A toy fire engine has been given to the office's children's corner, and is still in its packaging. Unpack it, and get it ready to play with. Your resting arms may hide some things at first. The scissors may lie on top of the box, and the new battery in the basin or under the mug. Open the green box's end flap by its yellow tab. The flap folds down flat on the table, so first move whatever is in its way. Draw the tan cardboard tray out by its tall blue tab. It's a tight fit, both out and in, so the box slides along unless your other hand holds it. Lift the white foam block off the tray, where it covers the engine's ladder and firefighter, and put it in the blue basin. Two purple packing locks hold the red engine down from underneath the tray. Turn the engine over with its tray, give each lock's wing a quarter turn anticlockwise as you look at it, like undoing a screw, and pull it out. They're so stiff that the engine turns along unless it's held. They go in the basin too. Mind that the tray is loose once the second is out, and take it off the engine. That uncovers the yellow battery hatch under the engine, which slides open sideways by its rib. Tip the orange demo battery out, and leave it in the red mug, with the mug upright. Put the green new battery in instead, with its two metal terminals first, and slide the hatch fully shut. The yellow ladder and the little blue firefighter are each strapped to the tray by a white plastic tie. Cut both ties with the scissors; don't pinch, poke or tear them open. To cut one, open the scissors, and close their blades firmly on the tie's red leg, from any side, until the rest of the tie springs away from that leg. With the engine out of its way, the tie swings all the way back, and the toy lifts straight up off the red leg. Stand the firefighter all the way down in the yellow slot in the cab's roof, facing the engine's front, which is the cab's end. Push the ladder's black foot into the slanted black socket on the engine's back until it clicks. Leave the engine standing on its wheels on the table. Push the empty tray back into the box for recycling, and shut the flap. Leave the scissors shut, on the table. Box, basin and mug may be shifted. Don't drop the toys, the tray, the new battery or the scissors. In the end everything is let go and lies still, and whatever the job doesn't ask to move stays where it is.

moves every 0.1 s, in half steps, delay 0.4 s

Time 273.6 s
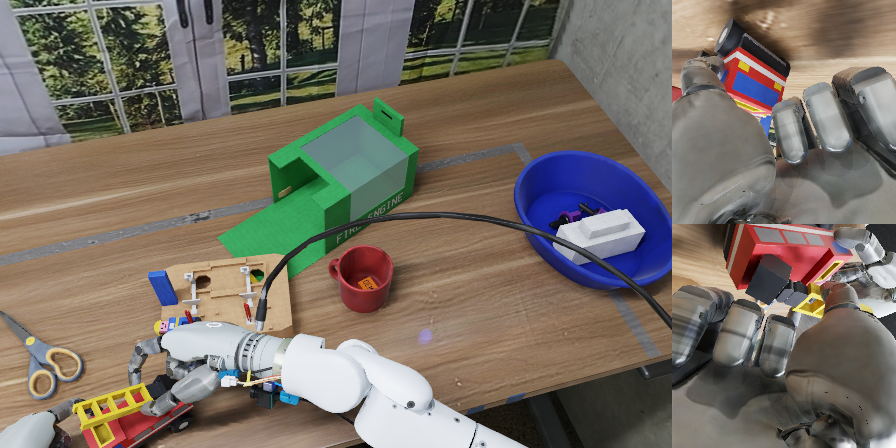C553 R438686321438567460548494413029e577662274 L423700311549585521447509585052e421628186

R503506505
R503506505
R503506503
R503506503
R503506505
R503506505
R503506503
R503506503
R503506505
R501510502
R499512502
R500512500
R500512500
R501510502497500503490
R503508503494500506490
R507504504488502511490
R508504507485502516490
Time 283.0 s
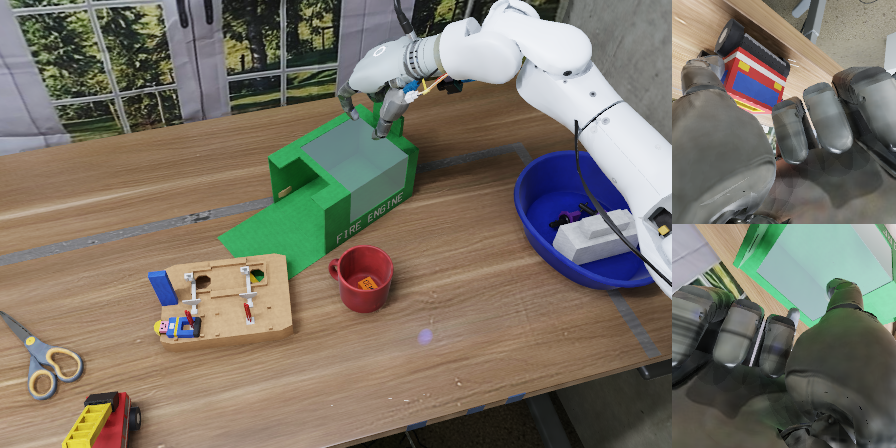C553 R516660425506598517561510422040e593615329 L426700297504585553401509494052e477639171

R517492526506498494500
R513494521506498495500
R509494517504500495500
R507494512503500497500
R505494512503498497500
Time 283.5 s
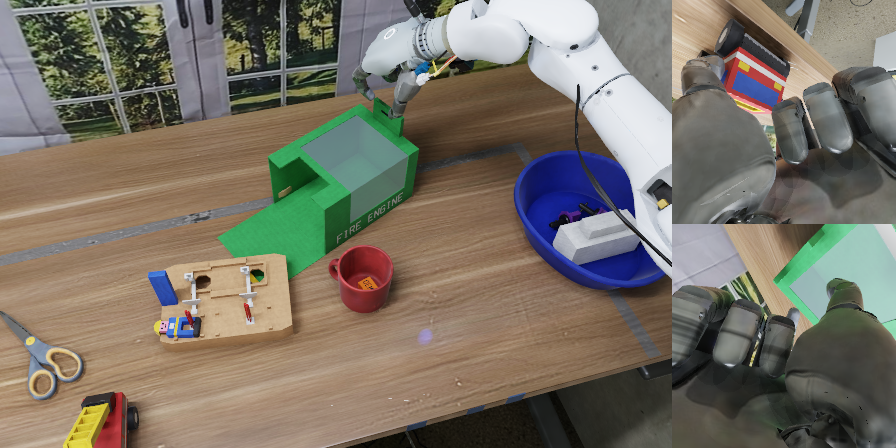C553 R522658433513596524563510423040e590609332 L427700297502584553401509488052e480641174

R509496513503498497500
R509496513503498497500
R505496510
R503496505
hold
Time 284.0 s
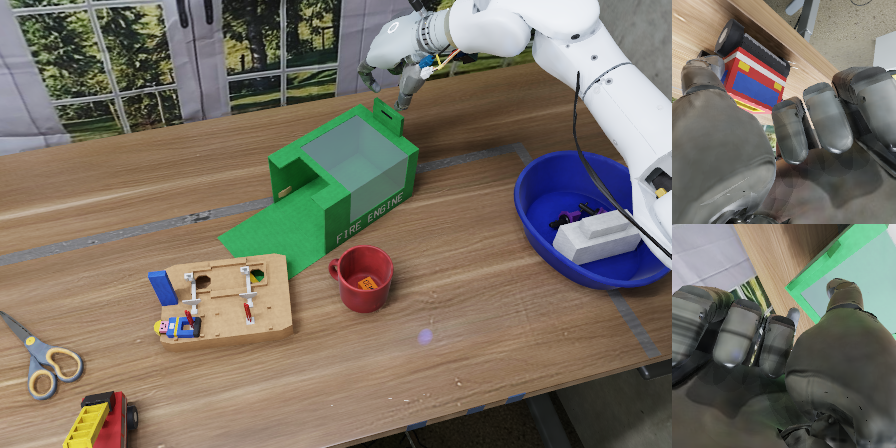C553 R525658437516595526564510424040e589606334 L426700297501584554401509488052e480641174

hold
hold
hold
hold
hold
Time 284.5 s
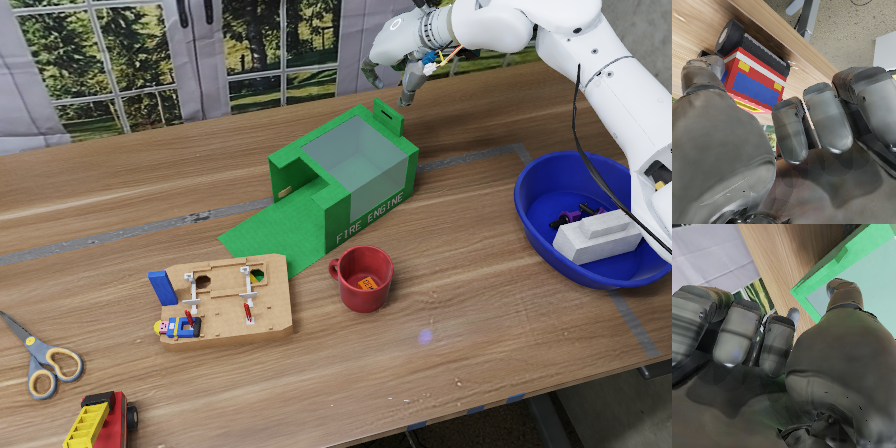C553 R526657439517595528564510424040e588605334 L426700297501584554401509488052e480641174

hold
L498500499500500500522
L498500499500500500522
L500500500500500500519
hold
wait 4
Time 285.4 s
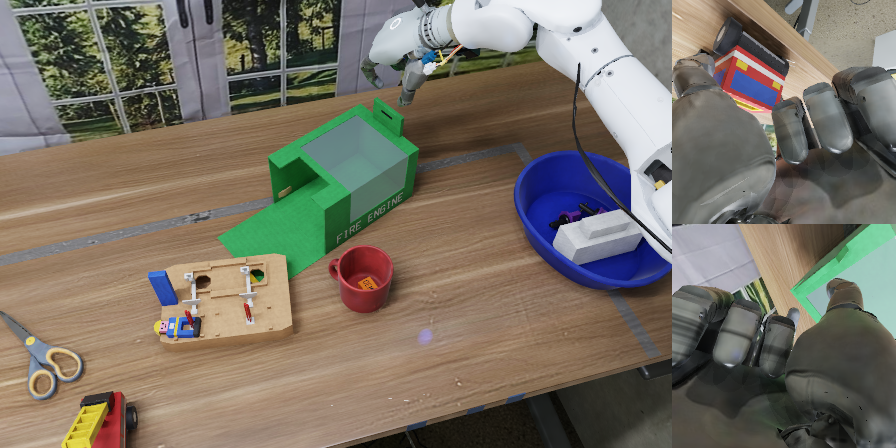C553 R526657439517595528564510424040e588604334 L426700297501584554401509488067e480640174

hold
L503476484
L502450467
L498430466499504502500
L497426474496510505500
L493416502495522511500
L492410527492532514500
L491414543493538515500
L495420551495538515500
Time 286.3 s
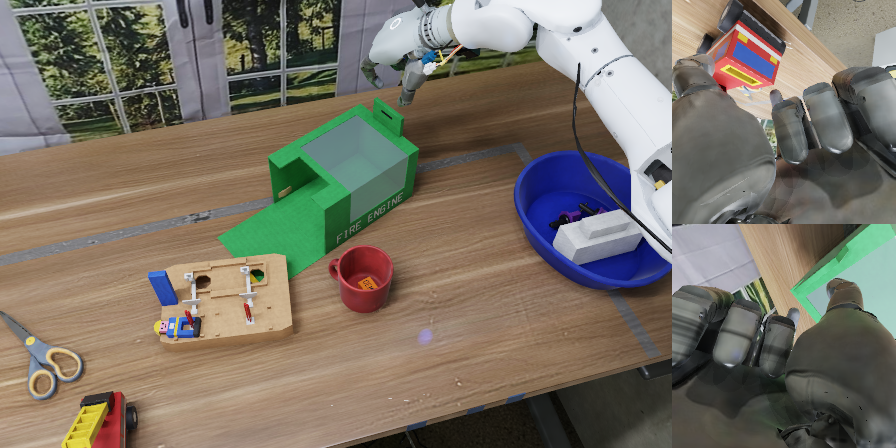C553 R526657439517595528564510424040e588604334 L426689292502585553401508491067e476635168

L496436553493538515500
L498446556493538515500
L500458561495538515500
L502466561495540515500
L502482561494540513500
